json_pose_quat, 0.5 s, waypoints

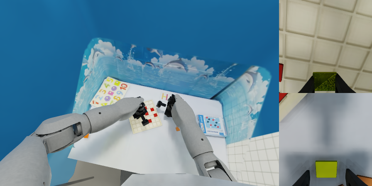R 496 -161 17, -1 -1 -100, 90 -43 -1, 43. L 482 65 18, 0 0 -100, -47 88 1, 24. Base. Head 0 60. Camera 162 59 913, 50 0 -87, -2 -100 -1
{"right": {"position": [0.496, -0.161, 0.017], "rotation": [0.001, -0.844, -0.536, 0.008], "gripper": 0.043}, "left": {"position": [0.482, 0.065, 0.018], "rotation": [0.002, 0.240, -0.971, -0.003], "gripper": 0.024}, "base": [0.000, 0.000, 0.000], "head": [0.000, 1.042]}

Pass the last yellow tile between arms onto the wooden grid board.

{"right": {"position": [0.495, -0.162, 0.013], "rotation": [-0.001, -0.844, -0.537, 0.009], "gripper": 0.044}, "left": {"position": [0.482, 0.063, 0.018], "rotation": [0.002, 0.238, -0.971, -0.002], "gripper": 0.019}}
